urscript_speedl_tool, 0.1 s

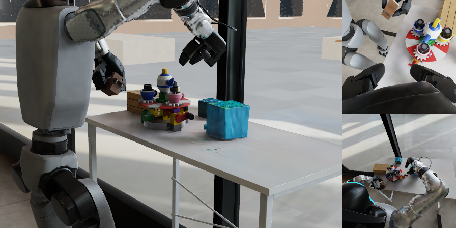R 48 157 1310, -62 73 30, 51 7 86, 41, tips -27 53 126, -27 101 119, -53 38 50. L -180 250 1394, 6 58 -82, 66 59 46, 31, tips 22 64 122, 24 101 125, 50 39 48. Camera 372, 0 22 97, 100 -1 0

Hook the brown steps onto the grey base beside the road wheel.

speedl(in_tool([-0.115, -0.055, -0.062, -0.48, -0.16, -0.64]), a=5) # right
rq_move(128) # right
set_thumb([0.000, 0.000, 0.000]) # right
set_index([0.000, 0.000, 0.000]) # right
set_middle([0.000, 0.000, 0.000]) # right
speedl(in_tool([0.076, 0.142, -0.019, -0.91, -0.12, -0.12]), a=5) # left
rq_move(255) # left
set_thumb([0.000, 0.000, 0.000]) # left
set_index([0.000, 0.000, 0.000]) # left
set_middle([0.000, 0.000, 0.000]) # left
